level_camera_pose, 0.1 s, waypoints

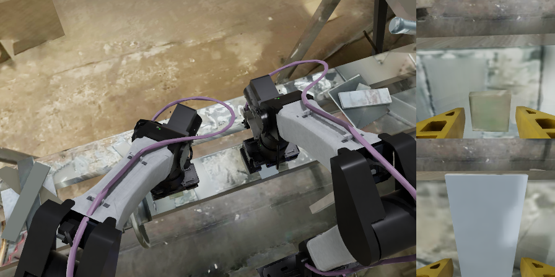R 130 787 270, 1 100 -1, 94 0 34, 53. L -76 789 210, -1 100 -2, 95 2 33, 41. Camera 804, 0 92 38, 100 0 0
R532697318501600499594500534053 L481697302499600498595502533041

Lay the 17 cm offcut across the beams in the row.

R532688317501600499593500536052 L479687303499600499594501533054
